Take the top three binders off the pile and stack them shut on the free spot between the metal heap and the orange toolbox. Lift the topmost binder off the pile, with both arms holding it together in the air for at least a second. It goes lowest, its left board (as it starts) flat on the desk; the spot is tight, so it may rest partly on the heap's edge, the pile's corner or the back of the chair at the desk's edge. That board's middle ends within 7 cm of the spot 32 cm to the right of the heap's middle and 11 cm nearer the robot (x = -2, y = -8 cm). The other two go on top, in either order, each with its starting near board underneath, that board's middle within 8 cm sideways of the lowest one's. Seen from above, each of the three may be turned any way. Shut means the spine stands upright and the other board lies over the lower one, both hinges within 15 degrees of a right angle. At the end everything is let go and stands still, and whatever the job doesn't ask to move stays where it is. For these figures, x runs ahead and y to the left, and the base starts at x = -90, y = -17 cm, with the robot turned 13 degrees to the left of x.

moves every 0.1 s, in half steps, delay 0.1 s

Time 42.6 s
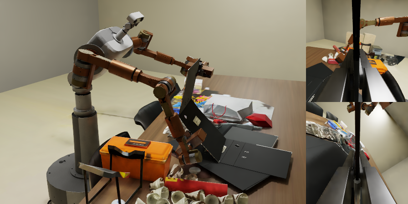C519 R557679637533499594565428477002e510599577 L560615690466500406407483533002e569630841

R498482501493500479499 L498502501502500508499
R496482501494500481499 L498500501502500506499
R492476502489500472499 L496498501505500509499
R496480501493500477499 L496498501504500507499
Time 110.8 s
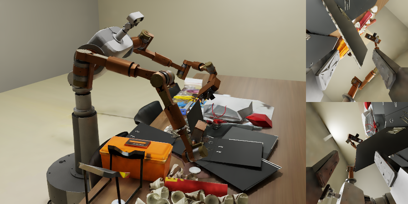C519 R558661609533500594472595510048e507587569 L578662707468533411556431454042e563640846

L502522499497498518500
L502524499497496518500
L502526499495498518500
L502528499496498520500
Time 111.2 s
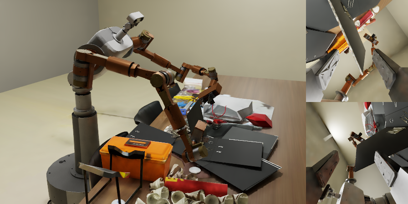C519 R558661609533500594472595510048e507587569 L579667707465526410566439457042e560645844

L502524499497496516500
L500524500499498515500
L502526499497498518500
L502524499495496518500e481530485
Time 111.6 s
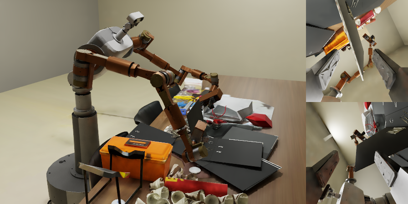C519 R558661609533500594472595510048e507587569 L580673707464520409574447459042e557650842

L502522499497496518500
L502522499499498515500
L500520500498498513500
L500516500497498511500
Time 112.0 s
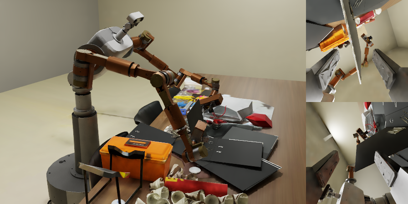C519 R558661609533500594472595510048e507587569 L580677707464513408581456462042e554654839

L502516499497498511500
L501514497497498511500
L499512498499500509500
L500508500498500507500
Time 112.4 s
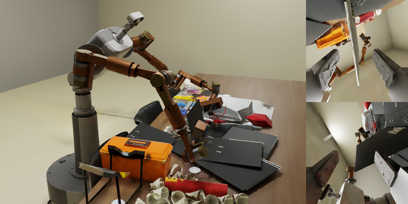C519 R558661609533500594472595510048e507587569 L580681707465509407585462464042e552657837

L502508499498498507500
L500510500500498506500
L500508500499500504500
L500508500497500505500
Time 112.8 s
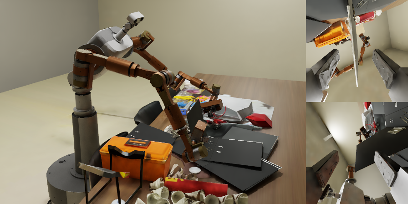C519 R558661609533500594472595510048e507587569 L581682707465506407587466465042e551658836

L500508500497500505500
L500506500499500504500
L500504500499498504500
L500504500
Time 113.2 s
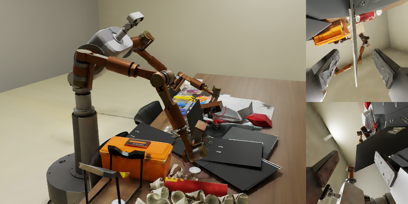C519 R558661609533500594472595510048e507587569 L581684707465504406588468466042e551659834

L500506500499500504500
L502504499
L499504498499500503500
L500504500499500504500
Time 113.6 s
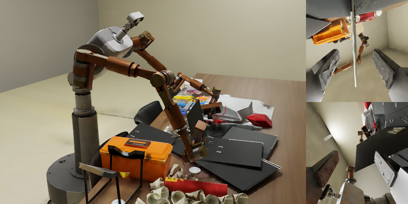C519 R558661609533500594472595510048e507587569 L581685707465503406589471466042e550660834

L500504500
L502504499501498502500
L500504500499498504500
L500506500
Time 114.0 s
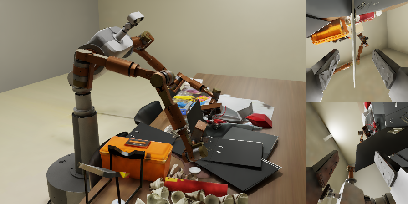C519 R558661609533500594472595510048e507587569 L581686707466502406590473467042e550661833

L500506500499500503500
hold
hold
hold
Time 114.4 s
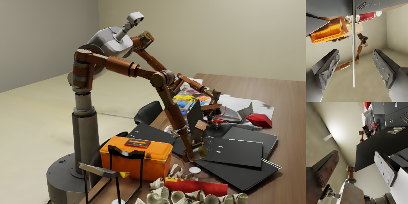C519 R558661609533500594472595510048e507587569 L581687707466501406591474467042e549661832

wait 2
L494500489
L489500478
L488502475
L486502475
L486500477
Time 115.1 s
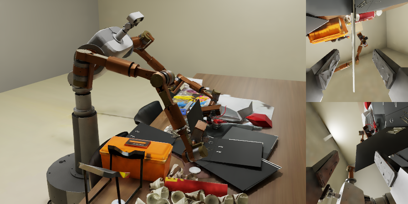C519 R558661609533500594472595510048e507587569 L579687703467500406591474468042e549662830

L491500484
L492500482501500502491
L492500475501500502491
L490500474
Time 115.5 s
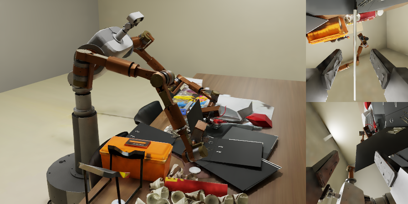C519 R558661609533500594472595510048e507587569 L577687699467500406591475468034e548663828

L492500473
L495500485
L495500485500500500495
L493500477500500500495
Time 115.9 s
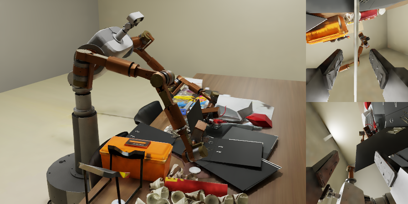C519 R558661609533500594472595510048e507587569 L575687694466500406591475467031e548664824

L490500474
L489498472
L495500483
L499500496500500500472
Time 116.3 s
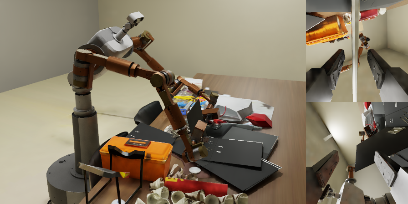C519 R558661609533500594472595510048e507587569 L573687689466500406591475467028e548664821

L500500500500500500472
L500500500500500500493
hold
hold
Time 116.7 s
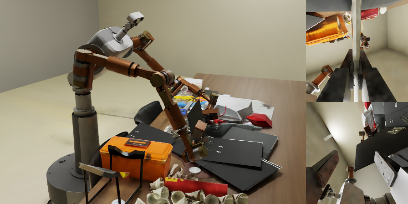C519 R558661609533500594472595510048e507587569 L573687689466500406591475467002e548664821

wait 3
L489498504496500487499
L478494509492500473499
L482498508493500477499
L483498507491500480499
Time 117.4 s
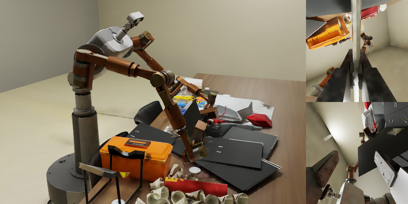C519 R558661609533500594472595510048e507587569 L570687689466501406588464468002e547665823

L477494507489500472499
L481494506493500477499
L482494508491500478499
L478494509489500472499e477518514
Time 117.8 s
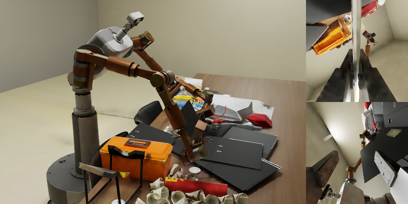C519 R558661609533500594472595510048e507587569 L566686691466501406580448471002e544667827

L481496506493500479498
L481494506491500478499
L478492509488500470499
L481494506491500478499
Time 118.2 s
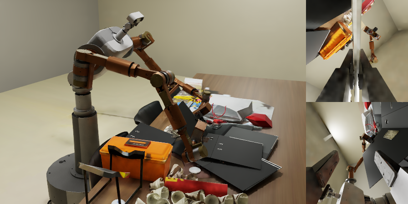C519 R558661609533500594472595510048e507587569 L562685693467501406569432475002e540670830

L483490505491500480499
L480486509491500471499
L483488507493500477499
L485488505491500478499
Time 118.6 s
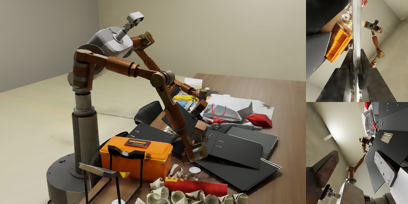C519 R558661609533500594472595510048e507587569 L558683694467501406556420479002e537671833

L479486507489500472499
L483488505491500478499
L483490507491502478499
L480486509491500471499
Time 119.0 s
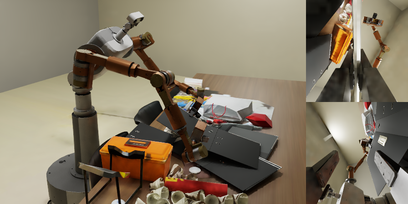C519 R558661609533500594472595510048e507587569 L555681696467501406541410485002e535672836

L483488505493500477499
L485490505491500478499e483510505
L481486506488500470499e477512507
L483488505491500478499
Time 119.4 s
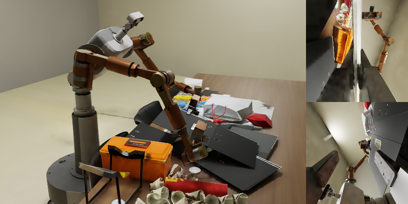C519 R558661609533500594472595510048e507587569 L551679697467501406524403490002e532673838

L483488507491500478499
L480486509488500470499
L483488505493500477499
L483490505493500477499
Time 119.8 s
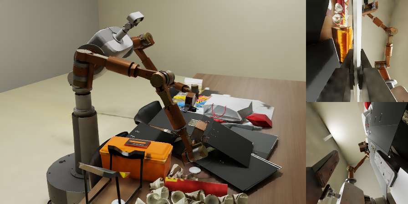C519 R558661609533500594472595510048e507587569 L547676698466501406506400497002e529675840

L479486507489500472499
L483490505491500478499
L485488507491500478499
L482486508488500470499
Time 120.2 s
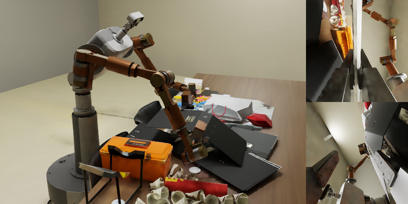C519 R558661609533500594472595510048e507587569 L543674700466501406490401503002e527676842

L483488505492500475499
L483488505493500477499
L479486507488500470499
L485488505490500476499
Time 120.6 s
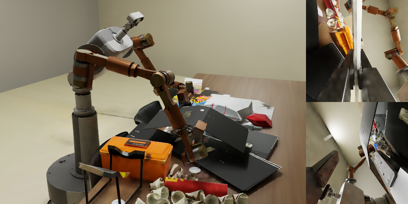C519 R558661609533500594472595510048e507587569 L539671701466501406471405509002e525676844

L494494502495500491499
hold
hold
hold
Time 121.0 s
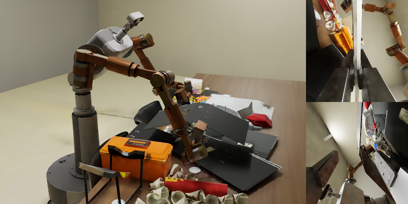C519 R558661609533500594472595510048e507587569 L538670701466501406466407511002e523677844

hold
hold
hold
hold
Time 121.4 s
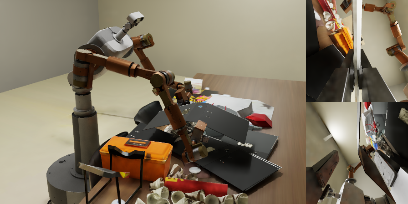C519 R558661609533500594472595510048e507587569 L538670701466501406465407512002e523677844

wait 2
R504500511
R507502523
R509502527500502500500
R509500527
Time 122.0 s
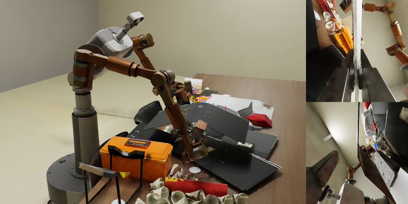C519 R559661612534500594471595510048e508587570 L538670701466501406465407512002e523677844

R507498527
R507500527
R509500527
R509500527
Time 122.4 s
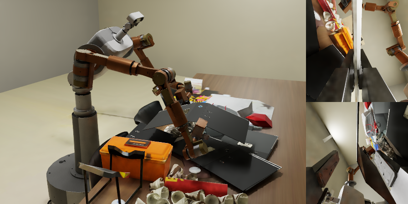C519 R560661618534500594471595510048e509585573 L538670701466501406465407512002e523677844

R509500527500502500483
R510500526500502500483
R510498526
R509498527
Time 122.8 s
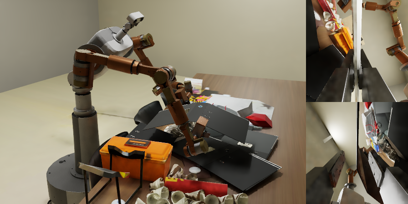C519 R562661623535500594471595510031e510585576 L538670701466501406465407512002e523677844

R510500526
R510500526
R509500527
R508500525
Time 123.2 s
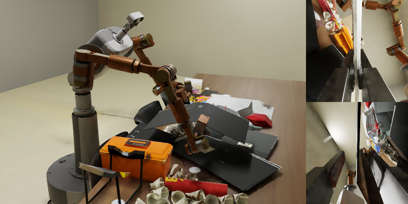C519 R565661629535500594471595510031e512584579 L538670701466501406465407512002e523677844

R507500515500500500470
R503498503500500500470
R500500500500500500490
hold
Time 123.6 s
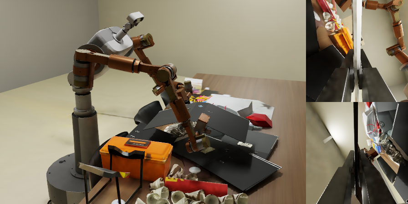C519 R566661631535500594471595511002e512584581 L538670701467500406464407512002e523677844

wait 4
R498492501495500483499 L496498501501500504499
R498486501488500468499 L496496501503500510499
R499484503487500466499 L497494503504500511499
R499482503487500466499 L495494504504500513499
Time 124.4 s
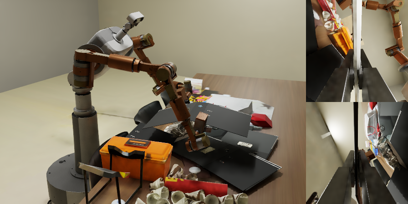C519 R565660631535500594486599505002e512582581 L537669702467500406467406512002e524676845

R496482501487500466499 L494494502506500513499
R497482503487500466499 L494496502506500513499
R497482503487500466499 L495496504504500511499
R495484504487498466500 L497496503504500511499
